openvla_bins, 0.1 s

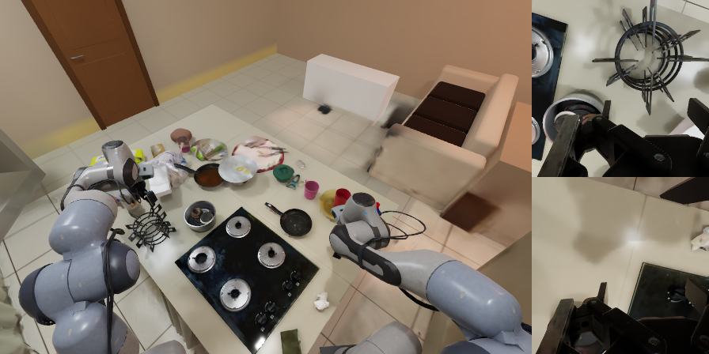R 309 302 992, 0 68 74, -45 66 -61, 88. L -552 120 1068, -4 69 73, -92 -31 25, 86. Camera 1139, 0 -68 -73

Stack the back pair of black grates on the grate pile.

128 128 128 128 128 128 254 128 128 127 128 128 128 255
